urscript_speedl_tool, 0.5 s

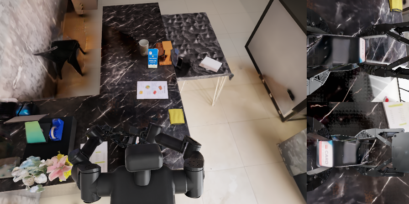R -102 1444 516, -36 93 6, 17 0 98, 65. L -181 1476 526, 66 74 -12, -18 0 -98, 76. Camera 1499, 1 85 52, 100 -1 0

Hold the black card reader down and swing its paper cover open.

speedl(in_tool([0.000, 0.000, -0.001, 0.00, 0.06, 0.00]), a=5) # right
rq_move(195) # right
speedl(in_tool([-0.003, -0.001, 0.002, 0.00, -0.01, 0.00]), a=5) # left
rq_move(168) # left
